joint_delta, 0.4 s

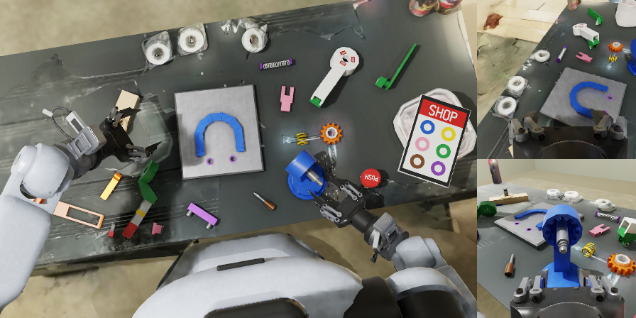R joints -96 61 20 79 11 23 -25, 253 -215 55, 71 51 -49, 59 -81 1, 47. L joints 56 -39 1 -99 -12 22 38, 428 139 210, 32 -60 -73, -92 -39 -8, 81. Camera 118 1 1500, 16 -3 -99, -18 -98 0

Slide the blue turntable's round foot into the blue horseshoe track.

R500500500500500499500499 L337456602611580424675499
